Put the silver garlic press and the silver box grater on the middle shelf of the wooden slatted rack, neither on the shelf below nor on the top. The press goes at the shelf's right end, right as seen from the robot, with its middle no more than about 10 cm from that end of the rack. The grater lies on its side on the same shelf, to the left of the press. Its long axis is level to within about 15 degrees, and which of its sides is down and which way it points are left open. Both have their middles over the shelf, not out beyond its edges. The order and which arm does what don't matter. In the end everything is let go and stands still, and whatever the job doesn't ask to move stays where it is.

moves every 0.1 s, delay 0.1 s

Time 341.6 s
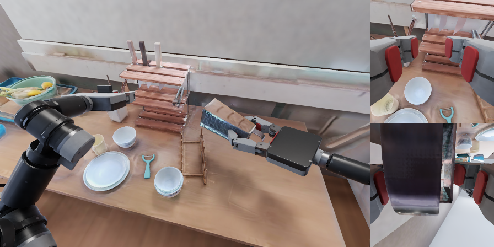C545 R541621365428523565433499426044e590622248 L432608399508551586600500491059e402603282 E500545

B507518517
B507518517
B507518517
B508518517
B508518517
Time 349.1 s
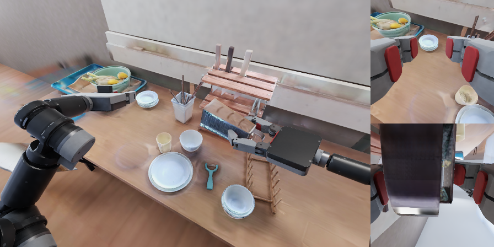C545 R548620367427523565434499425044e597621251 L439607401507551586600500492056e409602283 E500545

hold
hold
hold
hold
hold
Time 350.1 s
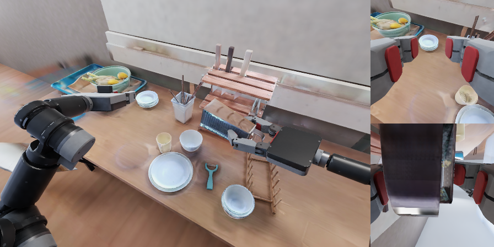C545 R548620367427523565434499425044e597621251 L439607401507551586600500492057e409602283 E500545

hold
hold
hold
hold
hold
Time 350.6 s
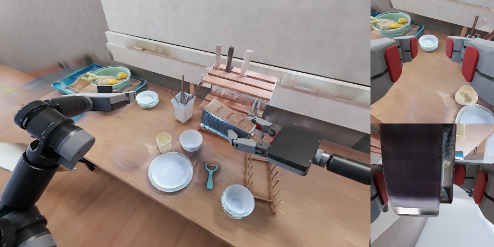C545 R548620367427523565434499425044e597621251 L439607401507551586600500492060e409602283 E500545

hold
hold
hold
hold
hold
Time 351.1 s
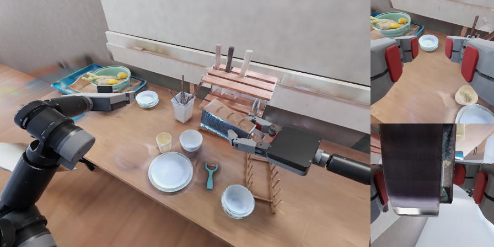C545 R548620367427523565434499425044e597621251 L439607401507551586600500492057e409602283 E500545

hold
hold
hold
hold
hold
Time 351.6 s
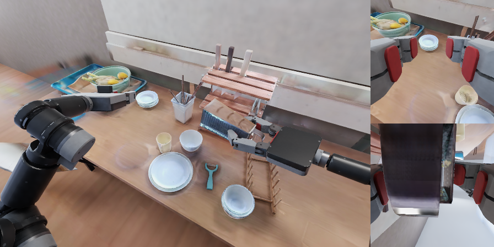C545 R548620367427523565434499425044e597621251 L439607401507551586600500492059e409602283 E500545

hold
hold
hold
hold
hold
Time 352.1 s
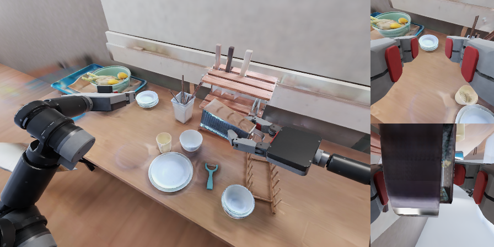C545 R548620367427523565434499425044e597621251 L439607401507551586600500492058e409602283 E500545

hold
hold
hold
hold
R500501506
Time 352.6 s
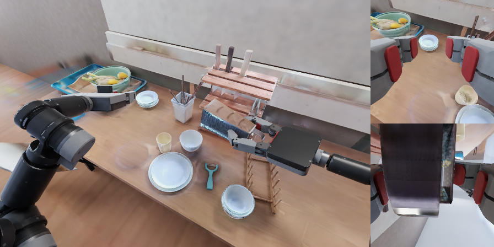C545 R548620367427523565434499425044e597621252 L439607401507551586600500492060e409602283 E500545

R501502511
R501501510500501500490
R501501511e495497507
R500502513
R501501514
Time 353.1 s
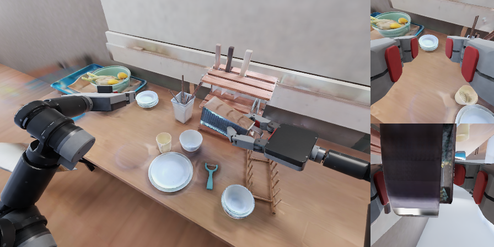C545 R548621373428523565433499426044e597620255 L439607401507551586600500492057e409602283 E500545

R501501514500501500490
R501501513
R500501513
R500501514500501500490
R501501514
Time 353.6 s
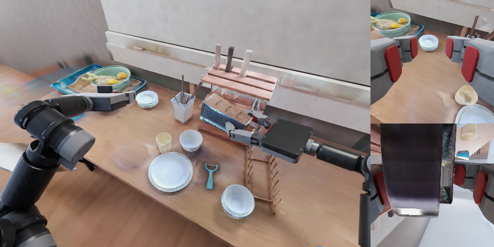C545 R548622380429523566432499427044e598618260 L439607401507551586600500492060e409602283 E500545

R500501514
R500501513
R500501512
R500500514
R499500514501501500490e498495509
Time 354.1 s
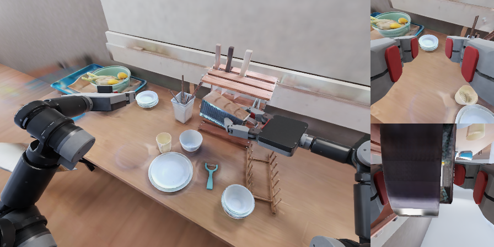C545 R548623387429523566432499427044e599616265 L439607401507551586600500492057e409602283 E500545

R499500514e498495509
R499500512
R500499513
R499500514
R499499514
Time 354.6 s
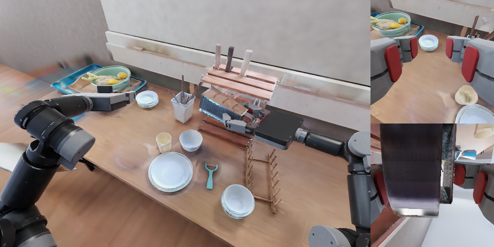C545 R547623394429522567431499428044e599613270 L439607401507551586600500492060e409602283 E500545

R499499514
R500499513
R499500512
R499500513
R499500514
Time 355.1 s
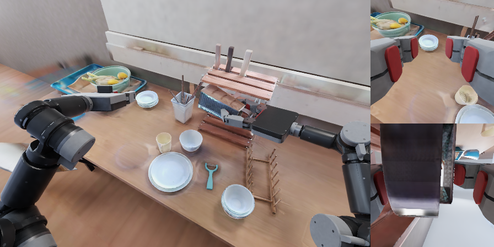C545 R547623401429522567431499428044e601609275 L439607401507551586600500492057e409602283 E500545

R499499514
R499500512
R500500506
R500499506
R499501508
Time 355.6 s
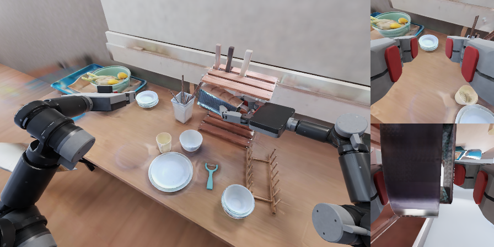C545 R546623407429522567431500428044e603605279 L439607401507551586600500492060e409602283 E500545

R499501509
R499500508
R499500507
R500500506
R500499506
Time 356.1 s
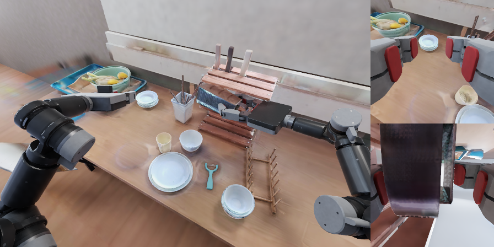C545 R545624410429522567431499428044e604602283 L439607401507551586600500492057e409602283 E500545

R500500506
R500500505
R500499504
R499499503
R499500503
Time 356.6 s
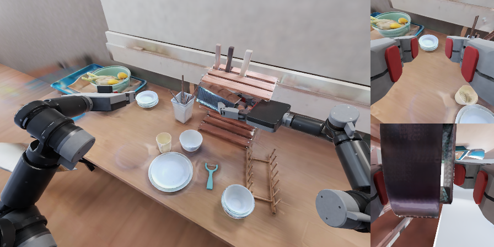C545 R545624413429522567431499428044e605600285 L439607401507551586600500492060e409602283 E500545

R500500503
R500500503
R500499503
R500499503
R500500502
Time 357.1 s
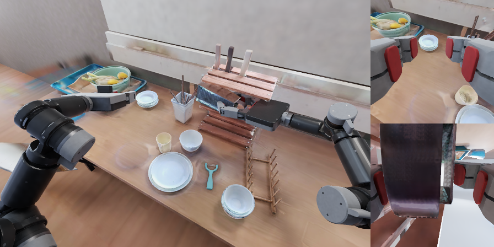C545 R545624414429522567431499428044e605598286 L439607401507551586600500492057e409602283 E500545

R500500502
R500500503
R500500503
R500499502
R500500502
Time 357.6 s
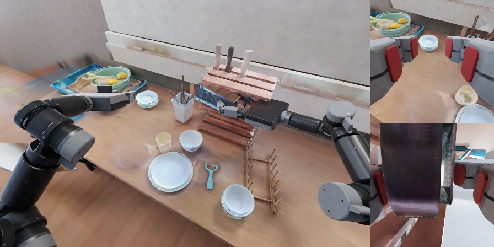C545 R545624415429522567431499427044e606596287 L439607401507551586600500492060e409602283 E500545

R500500503
R500500503
hold
hold
hold
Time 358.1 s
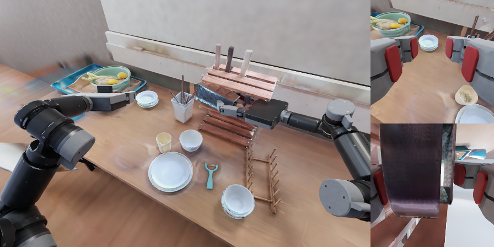C545 R545625416429522567431499427044e606595288 L439607401507551586600500492056e409602283 E500545

hold
hold
hold
hold
hold
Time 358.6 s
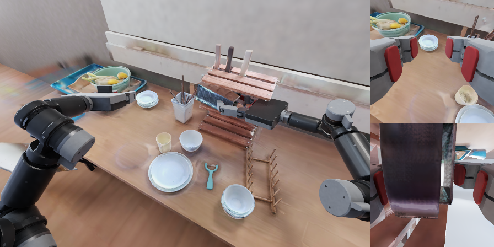C545 R545625416429522567431499427044e606595288 L439607401507551586600500492060e409602283 E500545

hold
hold
R499500500
R500502500
R500502500
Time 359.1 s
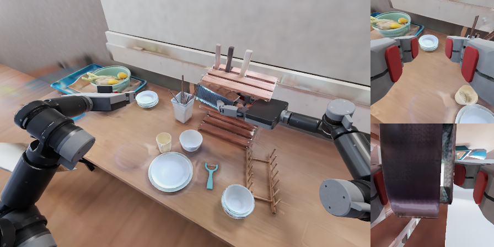C545 R545625416429522567431500427044e606595288 L439607401507551586600500492057e409602283 E500545

R500502500
hold
R499502500
R499502500
R500502500
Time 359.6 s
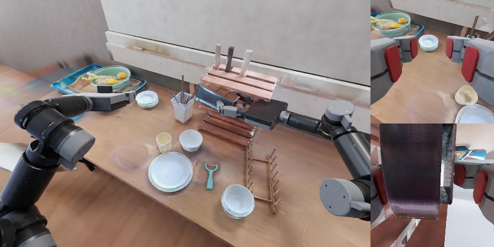C545 R545625416429522567431500427044e606595289 L439607401507551586600500492060e409602283 E500545

R500502500
hold
R500501500
R500502500
R500503500
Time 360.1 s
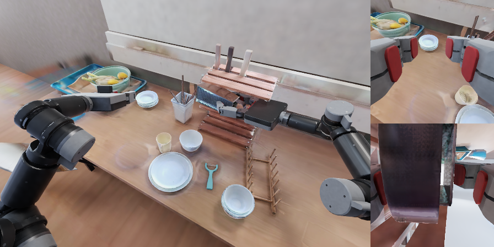C545 R545626416429522567431500427044e607594289 L439607401507551586600500492057e409602283 E500545

R500503500
R500500500
R500500500
hold
hold
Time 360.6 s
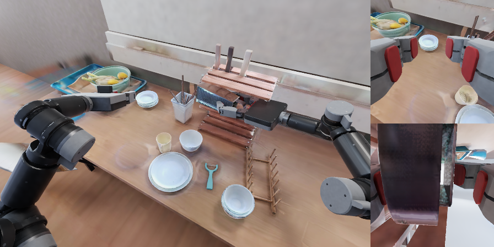C545 R545626417429522567431500427044e607594289 L439607401507551586600500492060e409602283 E500545

hold
hold
hold
hold
hold
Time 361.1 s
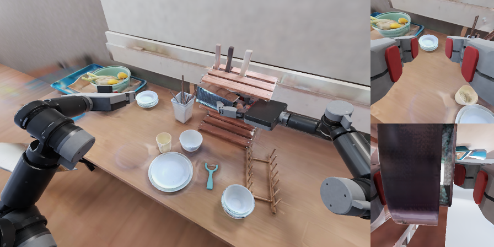C545 R545626417429522567431500427044e607594289 L439607401507551586600500492057e409602283 E500545

hold
hold
hold
hold
hold
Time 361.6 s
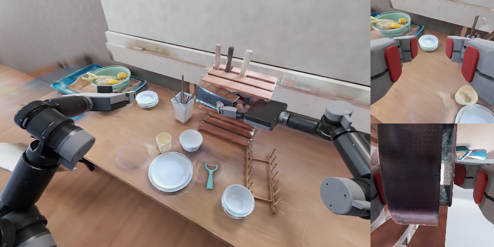C545 R545626417429522567431500427044e607594289 L439607401507551586600500492060e409602283 E500545

hold
hold
hold
hold
hold
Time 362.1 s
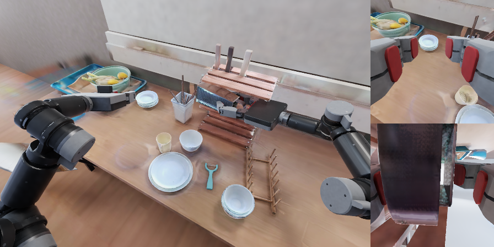C545 R545626417429522567431500427044e607594289 L439607401507551586600500492057e409602283 E500545

hold
hold
hold
hold
hold
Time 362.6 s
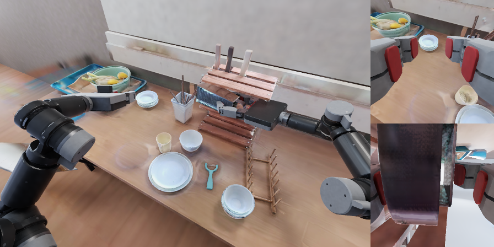C545 R545626417429522567431500427044e607594289 L439607401507551586600500492060e409602283 E500545

hold
hold
hold
hold
hold
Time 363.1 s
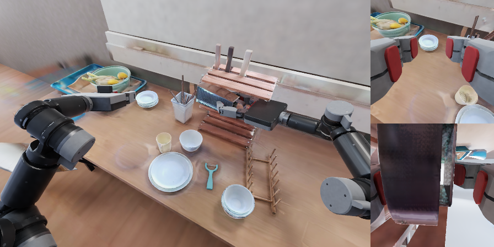C545 R545626417429522567431500427044e607594289 L439607401507551586600500492056e409602283 E500545

hold
hold
hold
hold
hold
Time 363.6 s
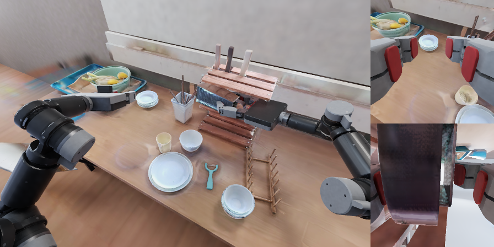C545 R545626417429522567431500427044e607594289 L439607401507551586600500492060e409602283 E500545

hold
hold
hold
hold
hold
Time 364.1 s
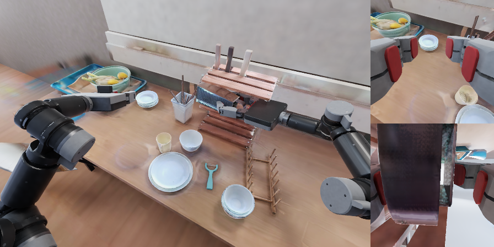C545 R545626417429522567431500427044e607594289 L439607401507551586600500492057e409602283 E500545

hold
hold
hold
hold
hold
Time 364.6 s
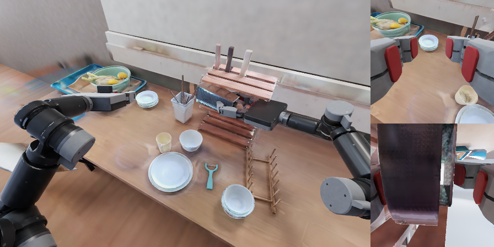C545 R545626417429522567431500427044e607594289 L439607401507551586600500492059e409602283 E500545

hold
hold
hold
hold
hold
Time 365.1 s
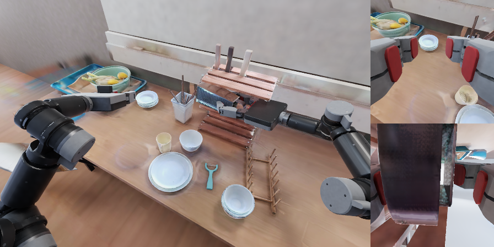C545 R545626417429522567431500427044e607594289 L439607401507551586600500492057e409602283 E500545

hold
hold
hold
hold
hold
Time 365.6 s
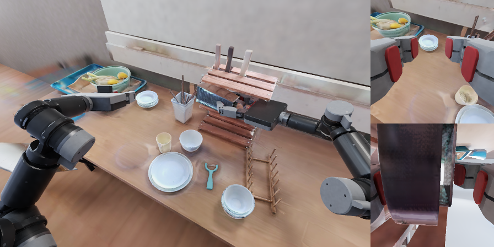C545 R545626417429522567431500427044e607594289 L439607401507551586600500492060e409602283 E500545

hold
hold
hold
hold
hold
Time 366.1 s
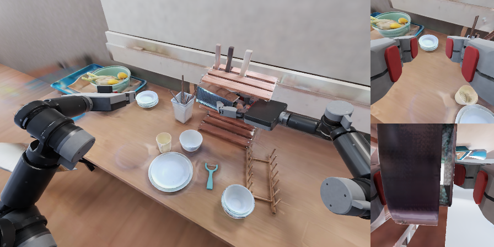C545 R545626417429522567431500427044e607594289 L439607401507551586600500492056e409602283 E500545

hold
hold
hold
hold
hold
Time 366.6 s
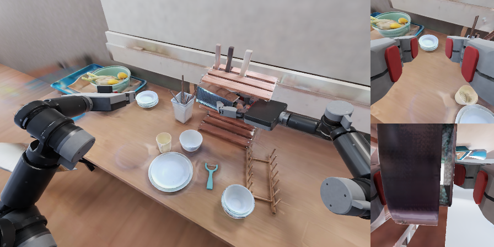C545 R545626417429522567431500427044e607594289 L439607401507551586600500492060e409602283 E500545

hold
hold
hold
hold
hold
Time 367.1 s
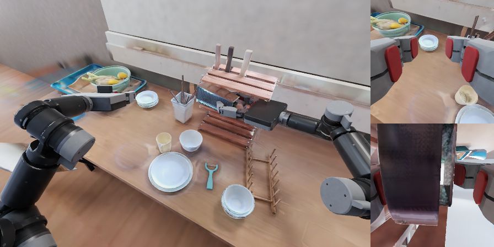C545 R545626417429522567431500427044e607594289 L439607401507551586600500492057e409602283 E500545

hold
hold
hold
R501500499500500500507
R501500498
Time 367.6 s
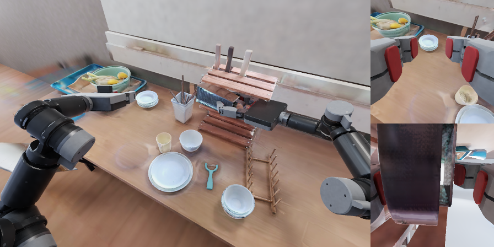C545 R545626417429522567431500427044e607594289 L438607401507551586600500492060e409602283 E500545

R501500499
R502500499
hold
R501500498500500500518
R502500498500500500518
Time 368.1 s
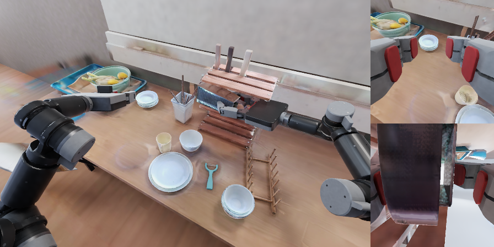C545 R545626416429522567431500428044e607595288 L438607401507551586600500492056e409602283 E500545

R502500498500500500516
R501499499500500500520
R501499499500500500528
R501499499500500500521
R500498500500500500513
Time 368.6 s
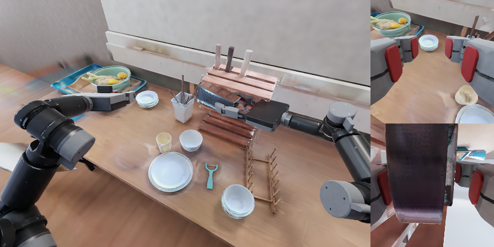C545 R546626415429522567431500427084e607596288 L438607401507551586600500492060e409602283 E500545

hold
hold
hold
hold
hold
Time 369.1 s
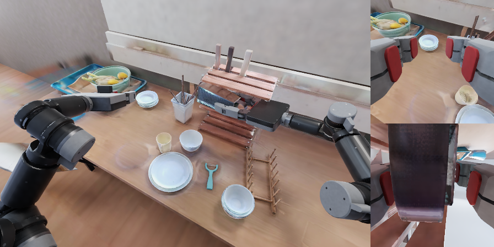C545 R546626415429522567431500428089e607596287 L438607401507551586600500492057e409602283 E500545

hold
hold
hold
hold
hold
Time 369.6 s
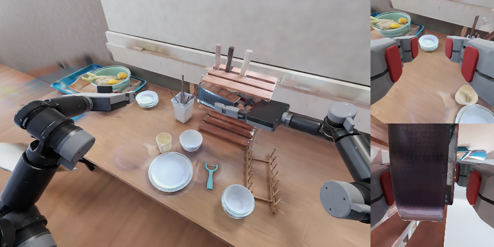C545 R546626415429522567431500428089e607596287 L438607401507551586600500492060e409602283 E500545

hold
hold
hold
hold
hold
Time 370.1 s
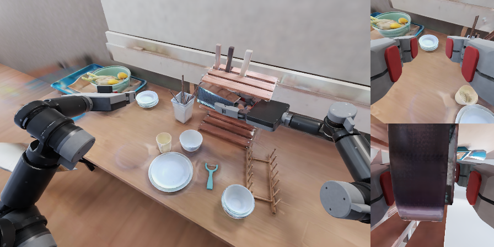C545 R546626415429522567431500428089e607596287 L438607401507551586600500492057e409602283 E500545

hold
hold
hold
hold
hold
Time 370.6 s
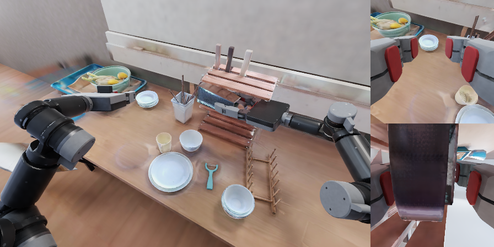C545 R546626415429522567431500428089e607596287 L438607401507551586600500492060e409602283 E500545

hold
hold
hold
hold
hold
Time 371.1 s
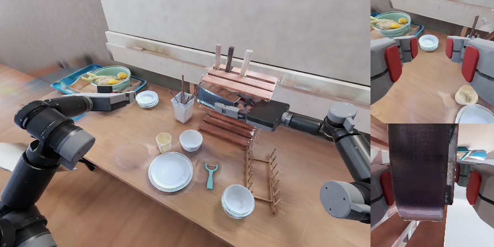C545 R546626415429522567431500428089e607596287 L438607401507551586600500492057e409602283 E500545

hold
hold
hold
hold
hold
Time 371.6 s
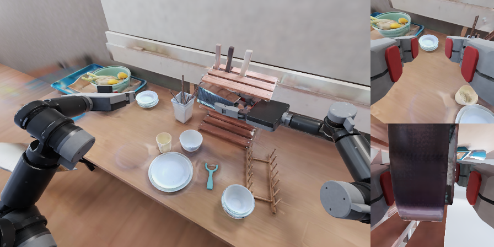C545 R546626415429522567431500428089e607596287 L438607401507551586600500492060e409602283 E500545

hold
hold
hold
hold
hold
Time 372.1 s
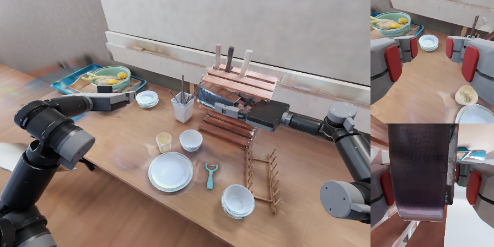C545 R546626415429522567431500428089e607596287 L438607401507551586600500492057e409602283 E500545

hold
hold
hold
hold
hold
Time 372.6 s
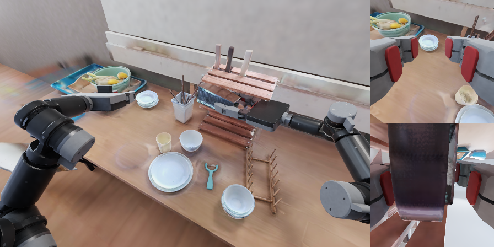C545 R546626415429522567431500428089e607596287 L438607401507551586600500492060e409602283 E500545

hold
hold
hold
hold
hold
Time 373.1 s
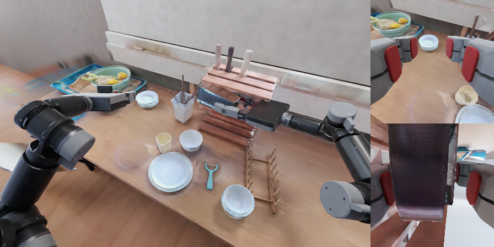C545 R546626415429522567431500428089e607596287 L438607401507551586600500492057e409602283 E500545

hold
hold
hold
hold
hold
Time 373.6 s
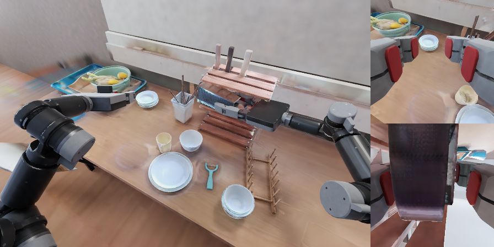C545 R546626415429522567431500428089e607596287 L438607401507551586600500492060e409602283 E500545

hold
hold
hold
hold
hold
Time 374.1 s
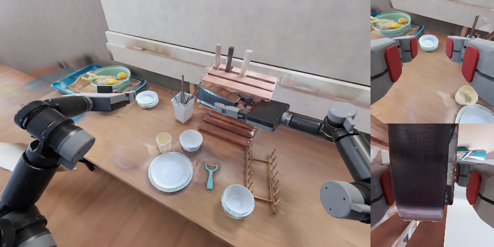C545 R546626415429522567431500428089e607596287 L438607401507551586600500492058e409602283 E500545

hold
hold
hold
hold
hold
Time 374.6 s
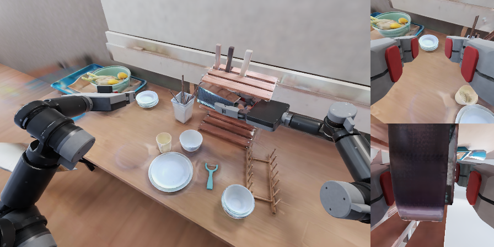C545 R546626415429522567431500428089e607596287 L438607401507551586600500492060e409602283 E500545

hold
hold
hold
hold
hold
